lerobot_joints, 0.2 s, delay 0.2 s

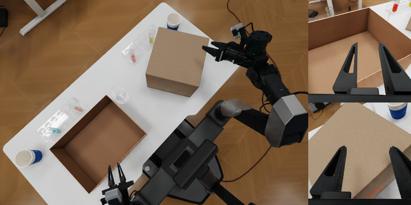R joints -34 62 -46 9 33 12, 261 -397 261, 91 4 -41, -15 -90 -41, 57. L joints -42 54 -5 -42 12 -1, 206 203 208, 86 -48 -17, -49 -87 -1, 26. Camera 169 26 878, 15 -15 -98, -72 -69 0
{"right_j1.pos": -34.0, "right_j2.pos": 61.7, "right_j3.pos": -45.6, "right_j4.pos": 9.0, "right_j5.pos": 33.4, "right_j6.pos": 11.9, "right_grip.pos": 60, "left_j1.pos": -41.5, "left_j2.pos": 54.2, "left_j3.pos": -4.9, "left_j4.pos": -41.8, "left_j5.pos": 12.5, "left_j6.pos": -1.1, "left_grip.pos": 28}

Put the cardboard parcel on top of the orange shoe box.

{"right_j1.pos": -39.4, "right_j2.pos": 77.3, "right_j3.pos": -60.1, "right_j4.pos": 17.9, "right_j5.pos": 42.1, "right_j6.pos": 13.3, "right_grip.pos": 46, "left_j1.pos": -51.0, "left_j2.pos": 70.1, "left_j3.pos": -9.4, "left_j4.pos": -52.8, "left_j5.pos": 16.9, "left_j6.pos": -1.9, "left_grip.pos": 4}
